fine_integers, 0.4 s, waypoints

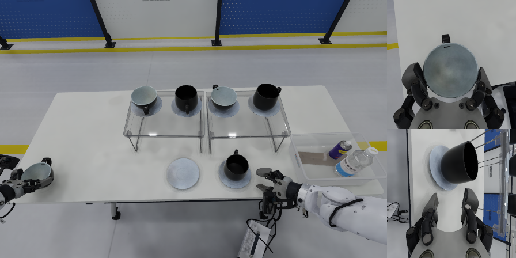R 428 -203 59, 55 67 -51, 67 2 75, 56. L 450 629 72, 75 -14 -65, -18 -98 0, 114. Camera 157 31 780, 57 1 -82, -1 -100 -2
42832,-20317,5907,15151,21873,15161,5627,44991,62942,7153,27672,-2519,12839,11381

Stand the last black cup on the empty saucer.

42624,-20891,5249,12034,22892,13801,3790,45086,62891,7921,27654,-2617,12880,7272
